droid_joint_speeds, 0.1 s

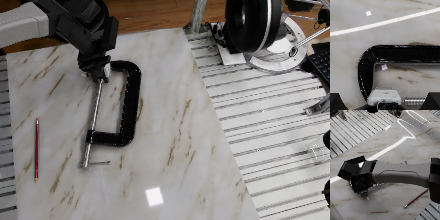R joints 33 138 119 -49 25 45, 469 252 57, 52 -17 -84, -30 -95 0, 41. Camera 482 -291 819, 17 42 -89, 96 -25 7

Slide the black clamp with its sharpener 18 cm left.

[-0.01, 0.08, 0.04, -0.02, -0.05, 0.03, 1.00]
